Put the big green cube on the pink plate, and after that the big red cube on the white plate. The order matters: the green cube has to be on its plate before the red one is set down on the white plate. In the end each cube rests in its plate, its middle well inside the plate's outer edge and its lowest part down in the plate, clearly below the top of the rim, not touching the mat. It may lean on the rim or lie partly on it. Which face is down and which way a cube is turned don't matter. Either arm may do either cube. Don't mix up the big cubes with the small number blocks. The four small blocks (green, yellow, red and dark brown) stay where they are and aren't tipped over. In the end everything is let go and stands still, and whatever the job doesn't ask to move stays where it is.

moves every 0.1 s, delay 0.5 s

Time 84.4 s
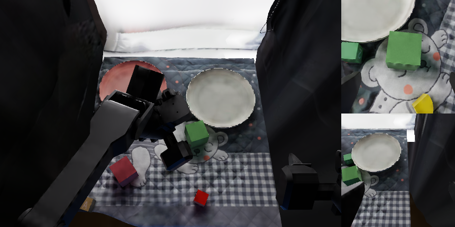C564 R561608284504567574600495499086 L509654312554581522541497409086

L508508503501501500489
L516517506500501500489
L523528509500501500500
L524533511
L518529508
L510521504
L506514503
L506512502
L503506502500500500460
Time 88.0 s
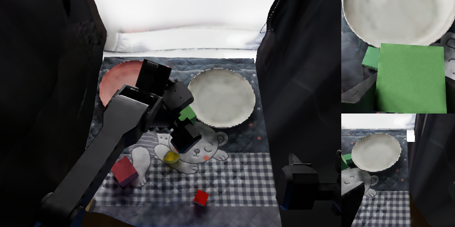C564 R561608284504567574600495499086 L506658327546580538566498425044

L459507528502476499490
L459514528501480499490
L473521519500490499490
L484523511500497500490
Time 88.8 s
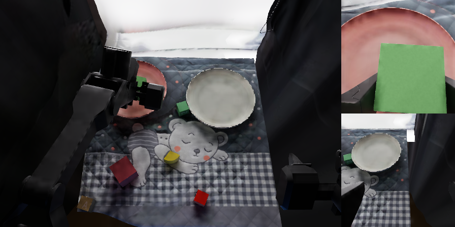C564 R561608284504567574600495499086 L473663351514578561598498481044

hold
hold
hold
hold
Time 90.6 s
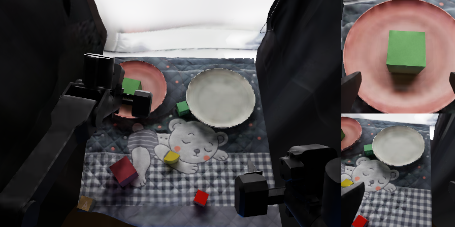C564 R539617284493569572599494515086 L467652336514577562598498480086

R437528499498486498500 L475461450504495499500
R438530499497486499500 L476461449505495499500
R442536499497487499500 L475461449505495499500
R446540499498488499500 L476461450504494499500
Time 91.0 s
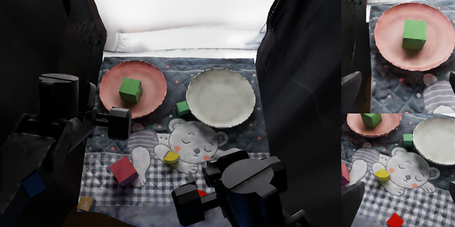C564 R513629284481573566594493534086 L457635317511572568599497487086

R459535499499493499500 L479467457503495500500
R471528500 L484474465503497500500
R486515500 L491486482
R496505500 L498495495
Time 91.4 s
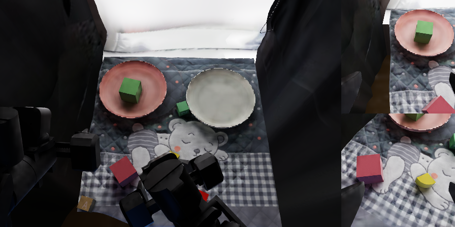C564 R488641284471576559585493551086 L446619298507567574600496494086

L500501500
hold
hold
hold
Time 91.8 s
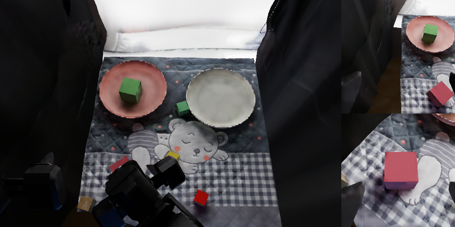C564 R475653284468576556582492557086 L439608284504564577600495499086

hold
R493508507
R488517514
R483527519
R482533521
R486528515
R492521508
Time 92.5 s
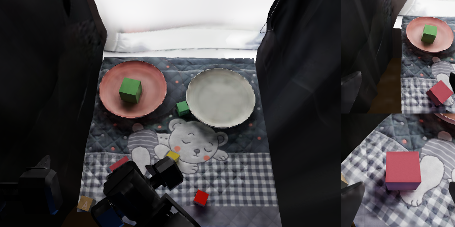C564 R475654285468576556582492557086 L439608284504564577600495499086

R495515505
R496513505
R498507503500499500460
R499502501500499500460
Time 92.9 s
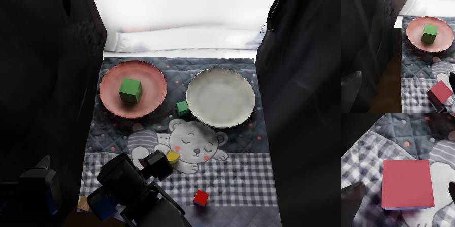C564 R470666292469577556582492556086 L439608284504564577600495499086

R500500500500499500460
R500500500500500500460
R499500500500500500460
R500500500500500500460
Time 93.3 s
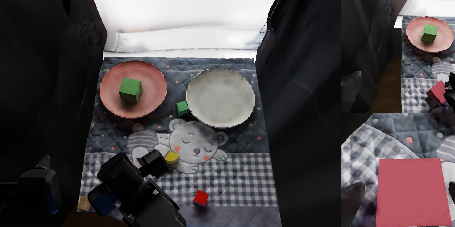C564 R468671294468577556582492557072 L439608284504564577600495499086

R500500500500500501460
R500501500500500500460
R500494500
R500487500
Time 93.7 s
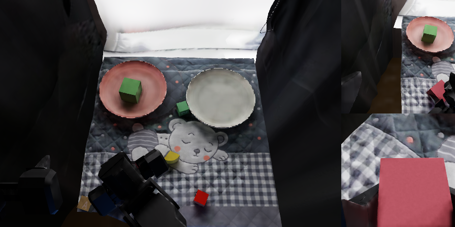C564 R468671294468577556582492557043 L439608284504564577600495499086

R501477500
R500468499
R500471499
R501477500
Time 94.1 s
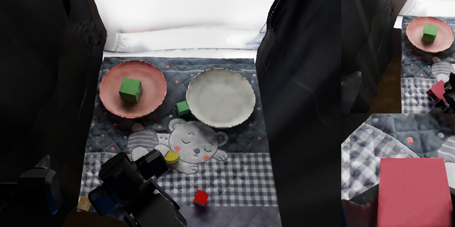C564 R468670294468577556582492557043 L439608284504564577600495499086

R500488500
R499495500
hold
hold
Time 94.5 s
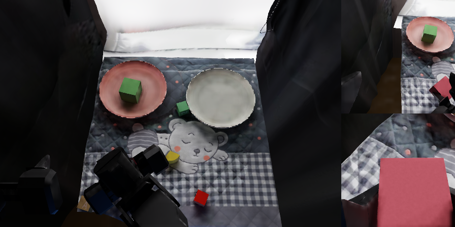C564 R468660294468576556582492557043 L439608284504564577600495499086

hold
hold
R510500509500502500490
R520501517500504500490
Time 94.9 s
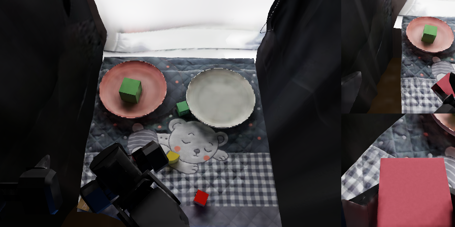C564 R468657294468576556582492557043 L439608284504564577600495499086

R535501531500508500490
R544502537500510500490
R550500543500512500490
R550501543500512500490
R550500544500512500490
R550501544499511500490
R551500544500512500490
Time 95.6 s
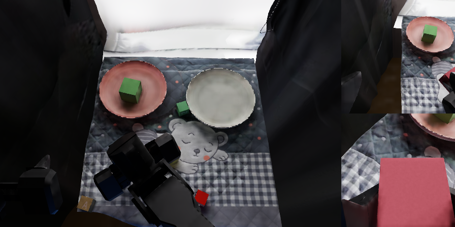C564 R480657304473576559587493549043 L439608284504564577600495499086

R552501544500512500490
R550500543500511500490
R551500544500511500490
R547507541500508500490
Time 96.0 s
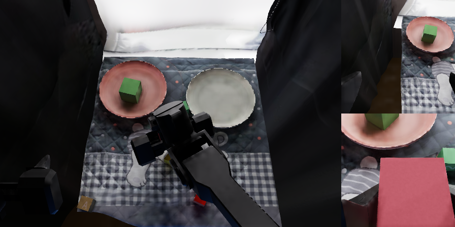C564 R501657321483576562594493534043 L439608284504564577600495499086

R542515538500504500490
R527521525
R515523513
R505521505
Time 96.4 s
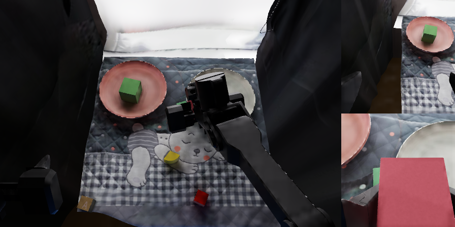C564 R523657338493576564598493519043 L439608284504564577600495499086

R503518503
R501508501
R501503500
hold
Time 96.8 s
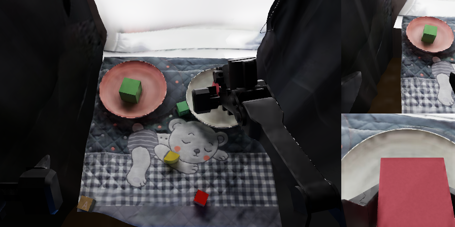C564 R535665348496576564599493515043 L439608284504564577600495499086

hold
hold
hold
R500500500500500499540
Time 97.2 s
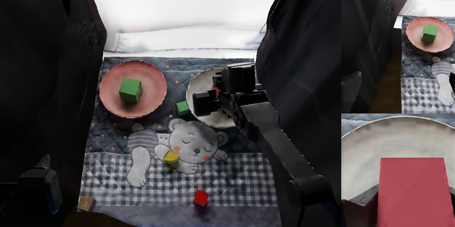C564 R535669349495576564599493515043 L439608284504564577600495499086

R500501500500500499540
R500500500500500500540
R501499500500501500520
R501492494
R501485488
R505475480
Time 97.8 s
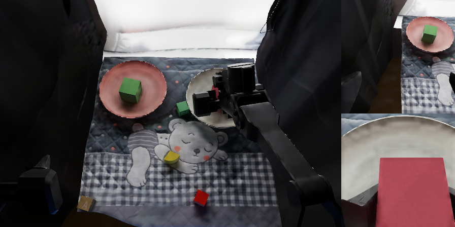C564 R536669349495576564599493516065 L439608284504564577600495499086

R506468474
R506463469
R507462468
R507469473
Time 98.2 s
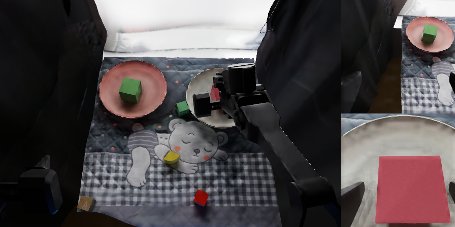C564 R536666346496576564599493516086 L439608284504564577600495499086

R505475479
R502487489
R501496496
hold
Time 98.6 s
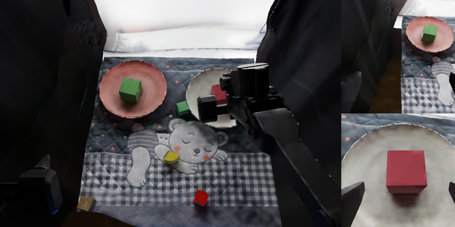C564 R538652335496576565599493516086 L439608284504564577600495499086

hold
hold
hold
hold
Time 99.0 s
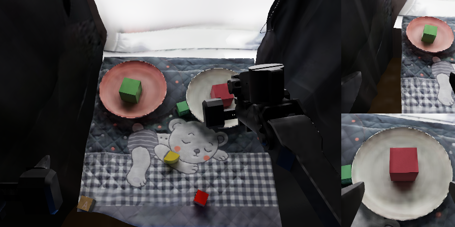C564 R539645330495576565599493516086 L439608284504564577600495499086

hold
hold
hold
hold
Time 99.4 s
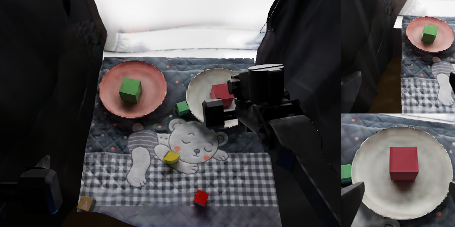C564 R539645330496576565599493516086 L439608284504564577600495499086

hold
hold
hold
hold
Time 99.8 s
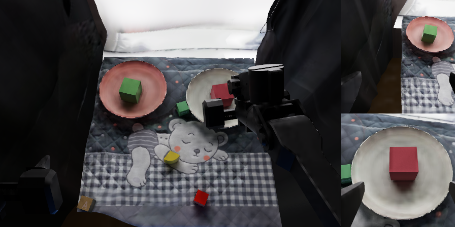C564 R539645330496576565599493515086 L439608284504564577600495499086

hold
hold
hold
hold
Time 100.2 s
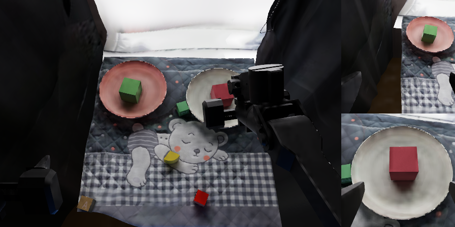C564 R539645330496576565599493515086 L439608284504564577600495499086

done
